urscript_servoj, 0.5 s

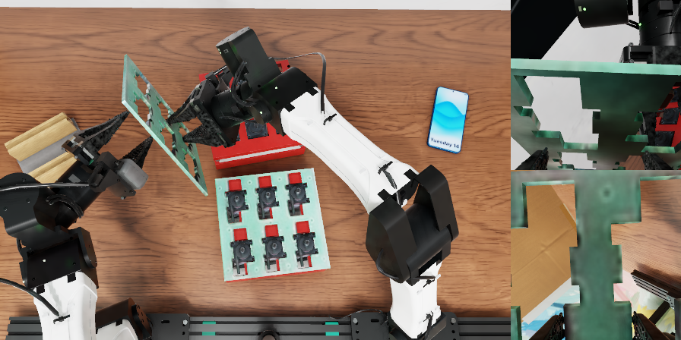R joints 37 118 103 -36 -50 78, 336 159 229, -14 85 -51, -45 -51 -73, 36. L joints 22 50 29 19 60 50, 295 208 315, 78 -62 -3, -42 -50 -76, 48. Camera 31 31 903, 32 0 -95, -1 -100 0
servoj([0.6403, 2.0606, 1.7956, -0.6254, -0.8751, 1.3608]) # right
rq_move(157) # right
servoj([0.3824, 0.8717, 0.5054, 0.3355, 1.0436, 0.8717]) # left
rq_move(127) # left

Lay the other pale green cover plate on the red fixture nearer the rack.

servoj([0.5274, 2.0698, 1.8941, -0.8289, -0.8786, 1.1751]) # right
rq_move(255) # right
servoj([0.5943, 0.8772, 0.4218, 0.1055, 1.1600, 1.0903]) # left
rq_move(126) # left
